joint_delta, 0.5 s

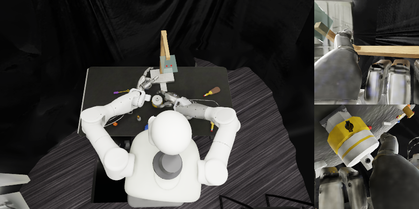R joints 86 -24 -42 83 -49 -28 0, 471 59 87, -8 70 -71, -99 -11 0, 94, tips -56 -49 201, -55 -159 199, -17 -80 100, 3 -81 93, 21 -87 83. L joints 66 -43 -6 85 6 -27 30, 586 96 268, 46 -86 21, 84 35 -42, 95, tips -49 52 199, -52 164 197, -13 80 100, 8 81 93, 26 87 83. Camera 1 43 1275, 35 2 -94, 9 -100 1

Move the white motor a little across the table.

R486512501484500496503487t502495501i502505501
